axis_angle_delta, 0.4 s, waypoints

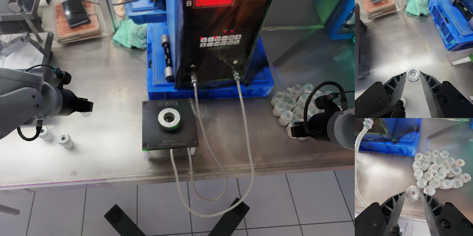R 399 -337 107, 48 6 -87, 13 -99 0, 30. L 499 258 99, 48 -12 -87, -24 -97 0, 30. Camera 102 7 715, 49 -3 -87, -5 -100 0

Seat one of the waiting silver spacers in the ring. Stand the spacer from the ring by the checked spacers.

right position: 0.6 9.1 7.1; rotation: -0.11 0.49 0.87 2.2; gripper: 1.2
left position: 0.0 -0.1 0.0; rotation: -0.46 -0.16 -0.87 0.1; gripper: 1.2
